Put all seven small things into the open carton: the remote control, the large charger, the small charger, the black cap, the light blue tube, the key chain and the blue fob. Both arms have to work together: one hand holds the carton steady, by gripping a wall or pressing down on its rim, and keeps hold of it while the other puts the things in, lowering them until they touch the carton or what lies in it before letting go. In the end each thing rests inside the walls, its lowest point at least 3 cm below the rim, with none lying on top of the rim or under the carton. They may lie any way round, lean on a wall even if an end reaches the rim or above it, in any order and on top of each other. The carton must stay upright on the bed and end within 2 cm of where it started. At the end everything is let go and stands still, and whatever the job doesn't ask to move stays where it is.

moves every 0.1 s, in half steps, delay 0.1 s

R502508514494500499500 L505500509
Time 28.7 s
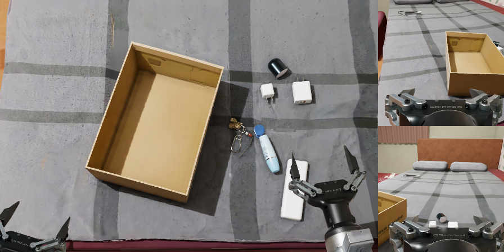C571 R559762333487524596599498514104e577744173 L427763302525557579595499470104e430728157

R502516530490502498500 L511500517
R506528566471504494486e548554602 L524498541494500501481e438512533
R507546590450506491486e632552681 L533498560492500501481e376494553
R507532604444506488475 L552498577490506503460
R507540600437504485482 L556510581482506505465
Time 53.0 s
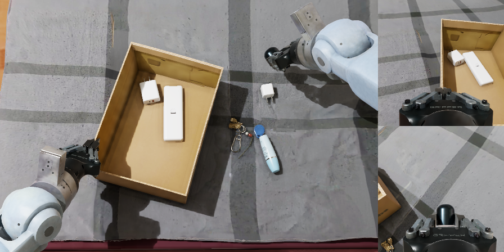C571 R542782391475589537583500556036e602666298 L447783342523571567596497471003e372709226

R397432461502498502490e474444504
R386446454
R376470442502496502490
R372480444
R372498442503498504490
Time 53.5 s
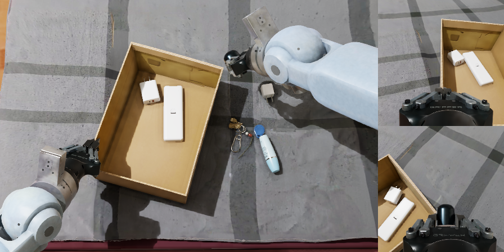C571 R516769381475588539583499555036e595657301 L447783342523571567596497471003e372709226

R372506444
R378526439500498502490
R377534446
R389558450500498502490
R398574456503498504490e439590523
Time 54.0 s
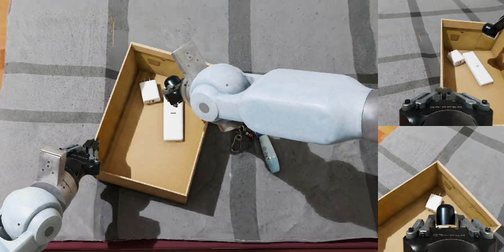C571 R481775367472586542583500556036e576665308 L447783342523571567596497471003e372709226

R422598465e452616517
R433610470
R461594484
R483576494502502500490e487586492
R496556503e504580489
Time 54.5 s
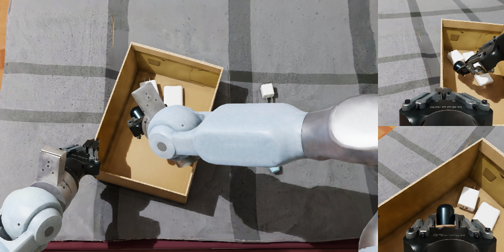C571 R466795361471586543582500557036e564683311 L447783342523571567596497471003e372709226

R499550492
R502528502
R500516502
R500510500e509528493
R502510498e511526492
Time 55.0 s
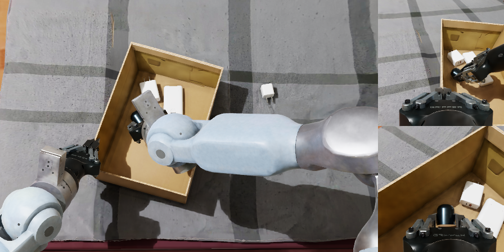C571 R465803361471585544582499557036e564694309 L447783342523571567596497471003e372709226

R503510495498502500514
R505508495498500500512
R505508495498500500509
R506504499
hold
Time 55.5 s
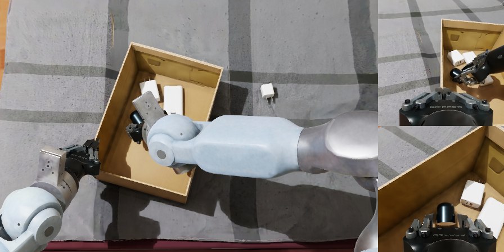C571 R466804361471585543583500556046e565697309 L447783342523571567596497471003e372709226

hold
hold
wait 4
R500482500
R504464499
R520420501500504498500
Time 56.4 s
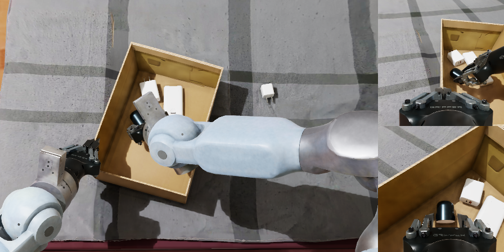C571 R466803360471586542583500556046e568696308 L447783342523571567596497471003e372709226

R540390500498510498500e558466497
R563382503496514499500e579464490
R583396498494516499500
R604416505494516499500
R617434509493518497500
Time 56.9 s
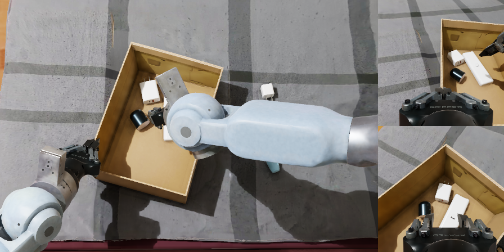C571 R484779360479589541589500545046e584686306 L447783342523571567596497471003e372709226

R630462517493522497500
R629476521493520497500
R635502524491520497500
R632516529491520497500
R626546532491520497500
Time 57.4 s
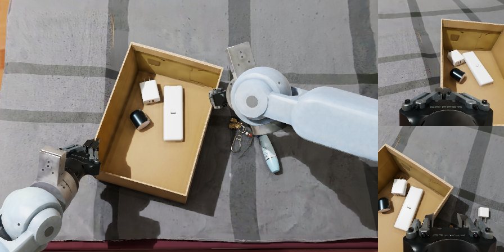C571 R522774366490592537596500527046e605680297 L447783342523571567596497471003e372709226

R619564537492520499500
R594580531494514499500
R571582532496510499500
R537564519496506499500e485508510
R518542515e482496515
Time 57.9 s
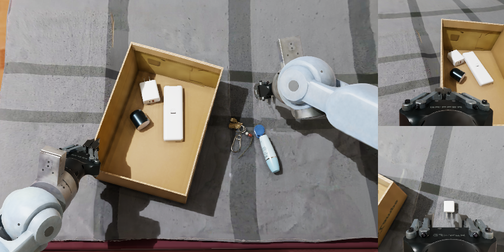C571 R543792373494594533599500516046e610684293 L447783342523571567596497471003e372709226

R500514512
R501500510
R499496506
R497498505
R499498504
R499498504
R498498502
hold
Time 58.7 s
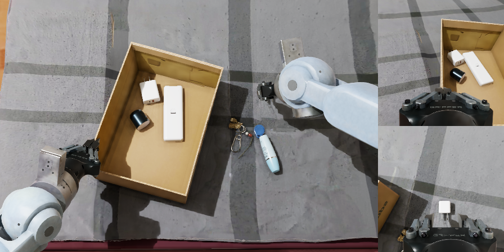C571 R543794374494594533599500516046e608684295 L447783342523571567596497471003e372709226

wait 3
R499510506
R498522510
R500538514500498500500
R502550514e474510516
R504546512e474504516
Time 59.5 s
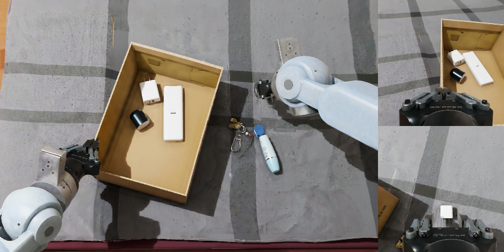C571 R542800378493594534598501517046e605686296 L447783342523571567596497471003e372709226

R503534510
R503520510
R502518502
R502510500500500500467e491492505
R502506498500500500467e493490505
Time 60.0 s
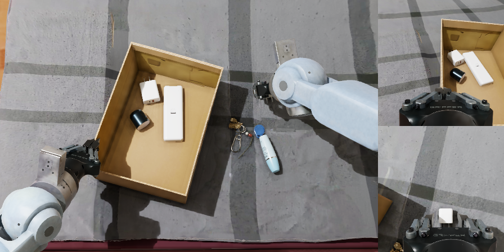C571 R542805379494594534599501517037e601687299 L447783342523571567596497471003e372709226

R502500500500500498477
R498500500500500500488
R500500500500500500488
R502500500500500500488
R502482498
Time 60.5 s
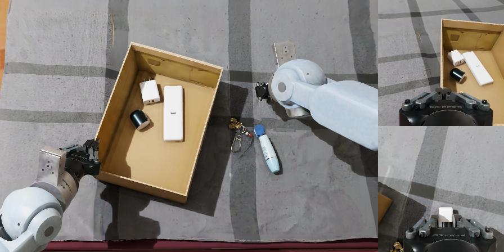C571 R542805379494594534598500517026e601684299 L447783342523571567596497471003e372709226

R499466494
R482430490
R466404487
R461416494
R467444495
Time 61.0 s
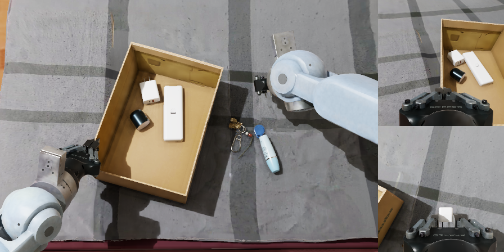C571 R538788378494594535599500517026e603678298 L447783342523571567596497471003e372709226

R485478492e494476503
R492490499e496484503
hold
hold
hold
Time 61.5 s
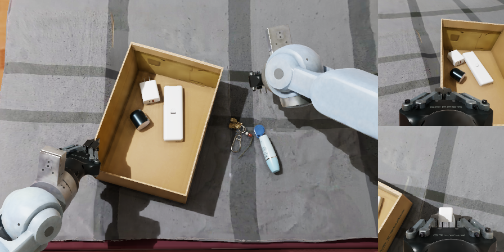C571 R536786377494594534599500517026e602674299 L447783342523571567596497471003e372709226

hold
R490490498
R481476497
R453446495502500502490
R433426496
R400426497504498501490
R387438499506498501490
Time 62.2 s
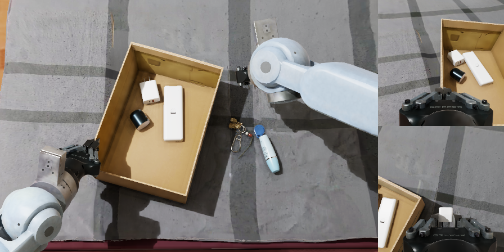C571 R524773376495593535599500516026e596671302 L447783342523571567596497471003e372709226

R374474496506498501490
R377504500506500501490
R391550502504500501490e421568528
R410582507504500501490e428592519
R440606503
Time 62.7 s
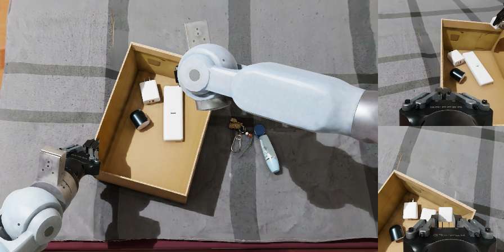C571 R496775376493591540598499518026e579676309 L447783342523571567596497471003e372709226

R454604505502502502490
R481586509
R492572501e485566492
R499548504e497558490
R495542497
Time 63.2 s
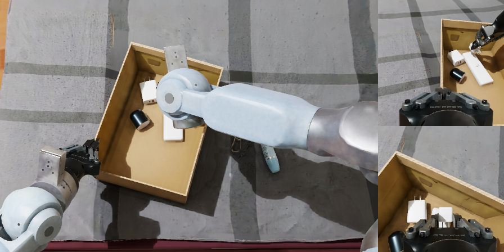C571 R488798377493591542599500517026e568693309 L447783342523571567596497471003e372709226

R496524499
R498514500
R500508500
R502508498e505514495
R501508496500500500514e505514495
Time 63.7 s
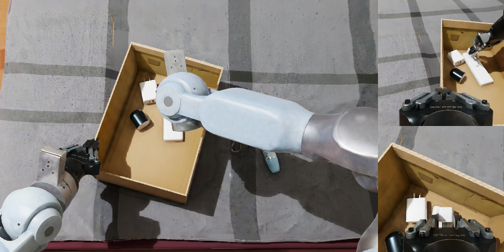C571 R487800378493590542599500517026e567697308 L447783342523571567596497471003e372709226

R501508496498500500512
R503506495498500500509
hold
hold
hold
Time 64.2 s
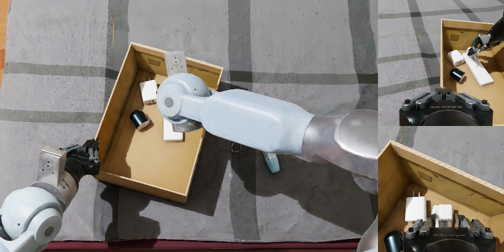C571 R487801378493591542599500517037e568698308 L447783342523571567596497471003e372709226

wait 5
R500484498
R501466496
R510426484
R520396473500496500500
R534386455500494500500e581462490
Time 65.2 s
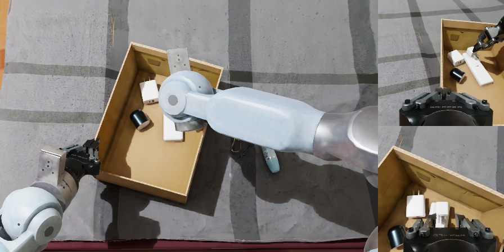C571 R490792374494591541599500516037e573694308 L447783342523571567596497471003e372709226

R545392437498492500500e590468481
R561418418496492503500
R574434416498492500500
R588468412496492499500
R592486411496490501500
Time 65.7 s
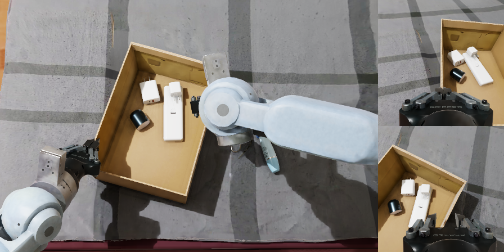C571 R508771357492592538598500521037e598685300 L447783342523571567596497471003e372709226

R600514414496492499508
R601530418496492499508
R596556425494492499509
R593574434496494499505
R572584453
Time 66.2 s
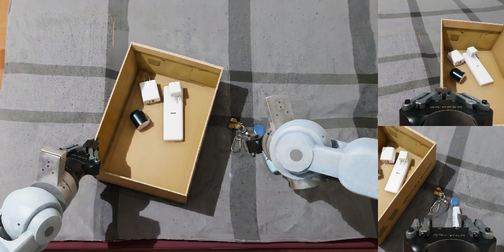C571 R536780338490593535596500527047e622685282 L447783342523571567596497471003e372709226

R552586468496498499500
R527564488
R514544500
R501518506
R500508502e495492507
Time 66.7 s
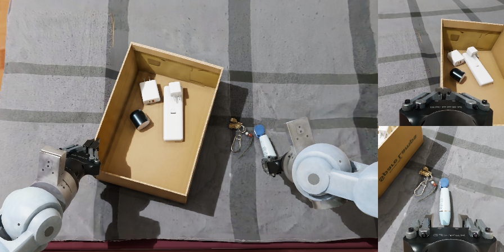C571 R543793334490594533596500528047e627689275 L447783342523571567596497471003e372709226

Re497490507
hold
hold
hold
R497510507
R496520511
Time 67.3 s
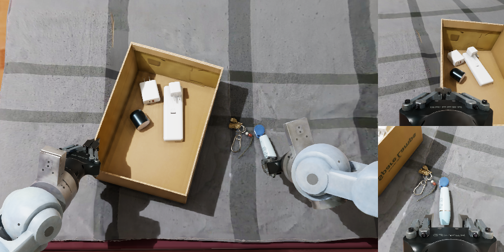C571 R543794335490594533596500528047e626689277 L447783342523571567596497471003e372709226

R496536515
R498548514
R500544512
R501536510
R501524506
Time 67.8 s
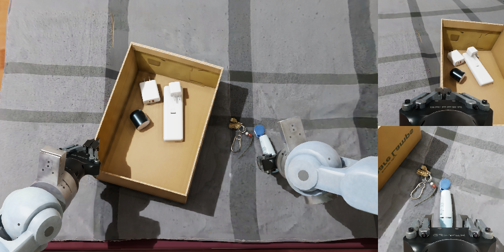C571 R541803338490594533596500528047e623691279 L447783342523571567596497471003e372709226

R503516504
R500508502500500500465e495492509
R500504500500500500465e495490507
R500500500500500500475
R500500500500500500488
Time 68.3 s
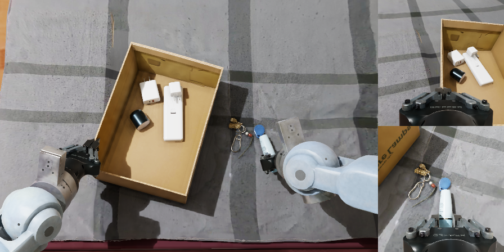C571 R541805339490594533596500528025e622691281 L447783342523571567596497471003e372709226

R500500500500500500488
R500500500500500500488
R498482498
R495464497
R477428497500496500490
R459404496
R454416503504494501490
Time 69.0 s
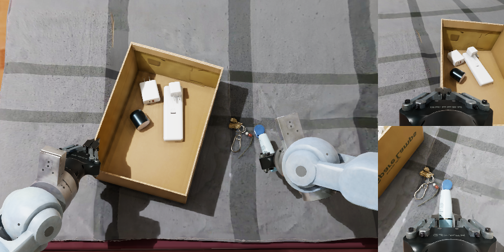C571 R538793338491594532596500528025e622688281 L447783342523571567596497471003e372709226

R462446502502494502490
R483478496
R492490503
hold
hold
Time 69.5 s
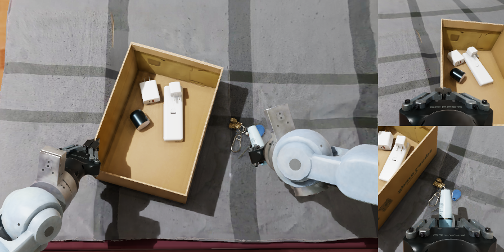C571 R533787338489594533595500531025e620684284 L447783342523571567596497471003e372709226

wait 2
R490486499
R478472501
R440442507502496500490
R416424508502494500490
R387424515504490501490
R380438520504490501490
